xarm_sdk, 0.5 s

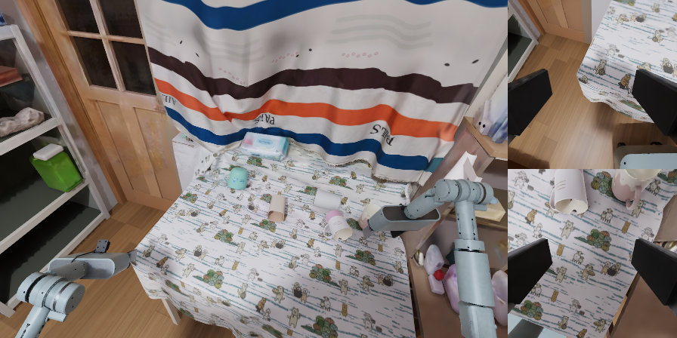R 587 -447 189, 30 1 -95, 2 -100 0, 88. L 544 396 147, 66 -1 -75, -2 -100 -1, 88. Base. Camera 121 -1 851, 77 -4 -64, -3 -100 3
right.set_servo_cartesian([586.7, -446.5, 189.3, 179.9, -17.7, 1.4])
right.set_gripper_position(846)
left.set_servo_cartesian([543.8, 396.0, 147.3, -179.5, -41.7, -1.4])
left.set_gripper_position(848)
base.move(0.0, 0.0, 0.0)

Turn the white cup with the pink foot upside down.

right.set_servo_cartesian([586.5, -446.3, 189.2, 179.9, -17.7, 1.4])
left.set_servo_cartesian([543.7, 396.0, 147.3, -179.4, -41.7, -1.4])
base.move(24.2, -6.0, 1.5)
